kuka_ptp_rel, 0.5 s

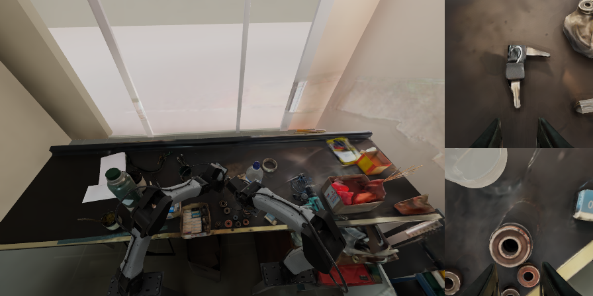R joints 37 87 61 -58 21 75, 259 -190 115, 30 -22 -93, -64 -77 -2, 31. L joints -41 128 90 -12 -3 -4, 434 -56 49, 51 -39 -77, -59 -80 1, 26. Camera -91 -37 907, 67 -4 -74, -7 -100 0

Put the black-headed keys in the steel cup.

R: PTP_REL {A1 -0.10, A2 0.46, A3 0.11, A4 0.03, A5 -0.17, A6 -0.09}
L: PTP_REL {A1 -0.02, A2 0.21, A3 -0.38, A4 0.72, A5 -0.09, A6 0.00}
L: GRIP(25.8)
